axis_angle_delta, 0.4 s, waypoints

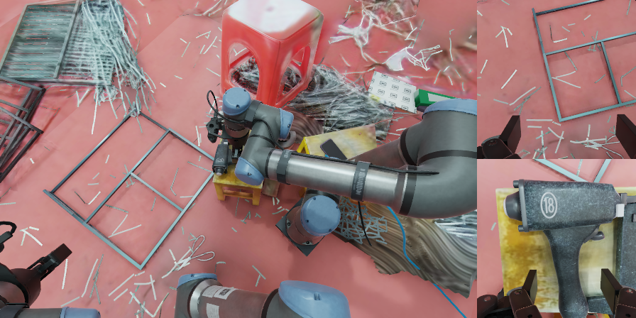R 354 -251 363, -3 1 -100, 63 -78 -3, 63. L 371 326 615, 47 1 -88, -3 -100 -2, 88. Camera 73 19 1208, 29 -27 -92, -69 -72 0

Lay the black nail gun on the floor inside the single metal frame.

right position: -0.1 0.1 -0.8; rotation: -0.28 0.51 0.81 1.9; gripper: 6.3
